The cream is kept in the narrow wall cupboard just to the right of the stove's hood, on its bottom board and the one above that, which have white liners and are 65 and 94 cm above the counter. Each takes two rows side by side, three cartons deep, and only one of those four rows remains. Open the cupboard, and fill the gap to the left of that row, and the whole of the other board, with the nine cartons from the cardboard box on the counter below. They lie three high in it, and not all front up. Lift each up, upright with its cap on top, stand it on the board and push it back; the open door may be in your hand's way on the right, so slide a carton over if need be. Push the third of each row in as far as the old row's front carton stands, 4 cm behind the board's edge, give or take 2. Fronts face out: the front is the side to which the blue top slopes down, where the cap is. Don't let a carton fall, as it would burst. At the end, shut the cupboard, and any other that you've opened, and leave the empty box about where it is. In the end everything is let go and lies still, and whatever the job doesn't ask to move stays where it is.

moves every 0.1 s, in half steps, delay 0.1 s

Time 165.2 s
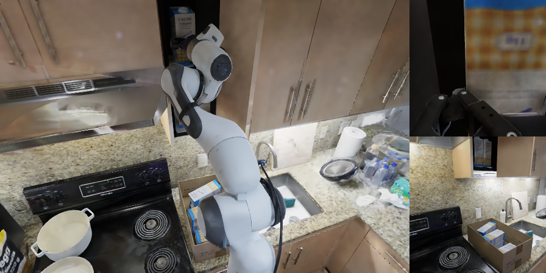C535 R478547490464496593407499463067e522616340

R491522482
R488518480
R488518478
R488518478
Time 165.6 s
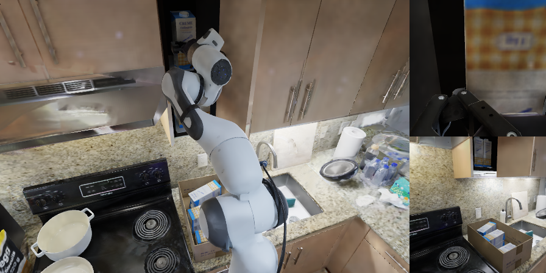C535 R478550490464496593407499464067e523616338

R488514480
R488508480
R489506482
R489506482
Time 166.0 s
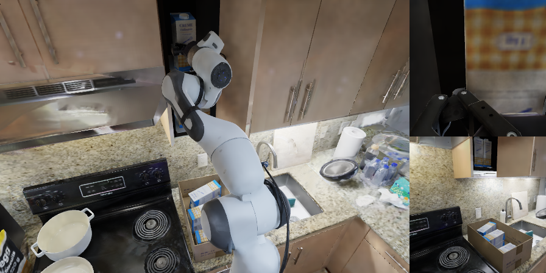C535 R478551489464495593407499464067e524616337

R487506485
R487506485
R488506487
R491506490
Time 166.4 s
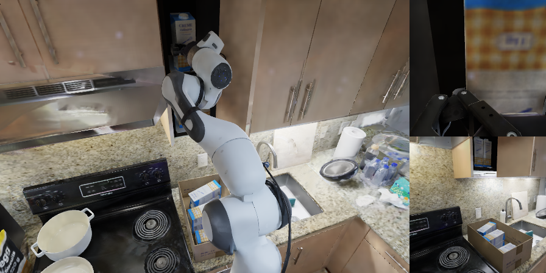C535 R478551488463495593407500463067e525616337

R492508494
R495508495
R496508499
R496508501
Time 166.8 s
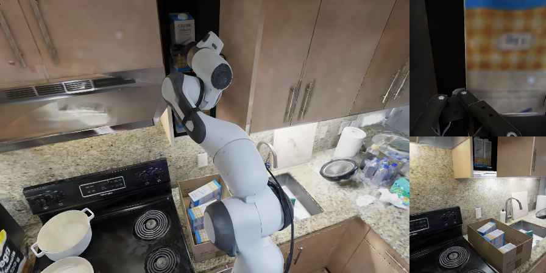C535 R477551487462494592407501462067e526615336

R497508503
R497508503
R497508503
R497508503498500501514
R499508502498500501512
